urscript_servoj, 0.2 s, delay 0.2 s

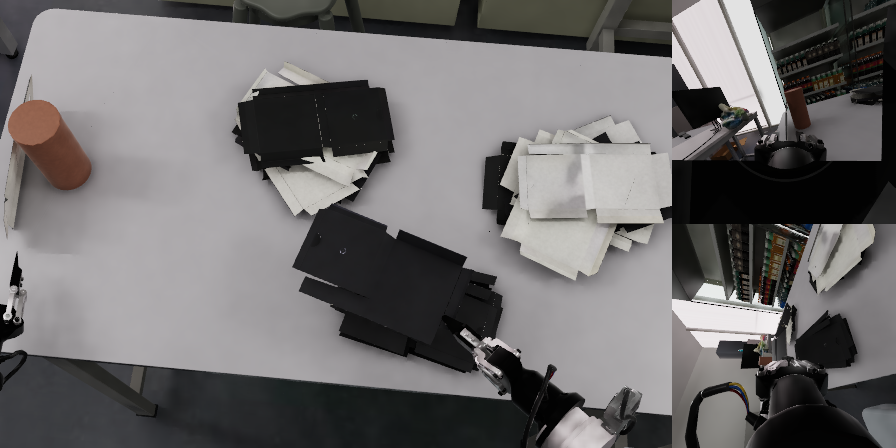R joints -96 24 32 119 130 -19 -7, 411 -161 131, 61 75 -26, -8 -27 -96, 0. L joints 110 -42 -41 -112 -31 -6 -24, 432 457 76, 96 19 -22, 12 -95 -30, 39. Camera 141 -54 1117, 36 5 -93, 14 -99 0
servoj([-1.6828, 0.4241, 0.5594, 2.0682, 2.2690, -0.3362, -0.1233]) # right
rq_move(254) # right
servoj([1.9185, -0.7367, -0.7198, -1.9610, -0.5417, -0.1061, -0.4212]) # left
rq_move(139) # left

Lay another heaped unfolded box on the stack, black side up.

servoj([-1.6857, 0.4243, 0.5561, 2.0298, 2.2468, -0.3578, -0.1675]) # right
rq_move(255) # right
servoj([1.9067, -0.7212, -0.7251, -1.9614, -0.5727, -0.0712, -0.4117]) # left
rq_move(137) # left
